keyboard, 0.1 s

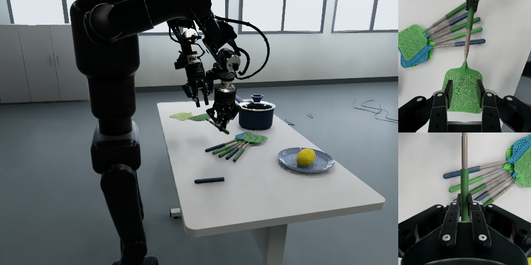R 85 399 1142, -4 97 25, 91 -7 40, 13. L 13 348 1286, 22 94 -24, -86 7 -51, 39. Camera 509, 0 35 94, 100 0 0

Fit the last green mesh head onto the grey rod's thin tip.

R> a1 f1 w2 e3 x13 L> a5 r3 w13 i1 q1
